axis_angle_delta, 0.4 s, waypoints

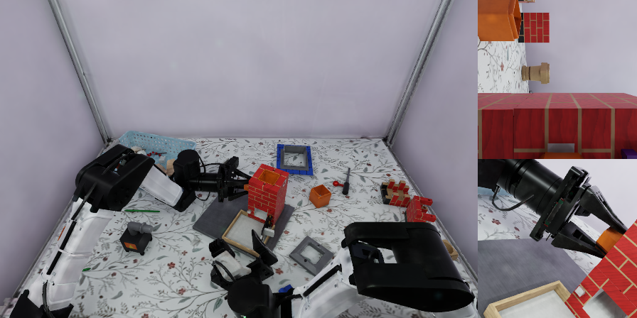R 191 26 98, 97 21 -7, 22 -81 55, 93. L 389 -2 103, -9 -100 1, -1 1 100, 39. Camera -184 17 678, 77 1 -64, 1 -100 -1

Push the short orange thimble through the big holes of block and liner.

right position: 0.0 0.0 0.0; gripper: 9.4
left position: 0.0 0.0 0.0; rotation: -0.32 -0.91 -0.26 0.5; gripper: 2.9
